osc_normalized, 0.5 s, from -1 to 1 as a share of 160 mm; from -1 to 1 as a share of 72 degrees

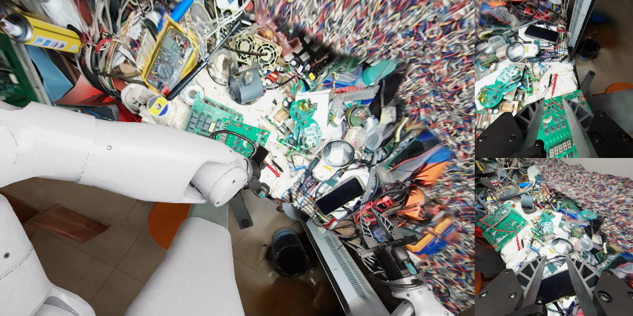R 258 -362 232, 48 47 -74, 70 -71 0, 30. L 233 -58 172, -10 -52 -85, -98 18 0, 29. Camera 414 100 770, -27 -15 -95, 42 -91 2

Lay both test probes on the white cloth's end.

done
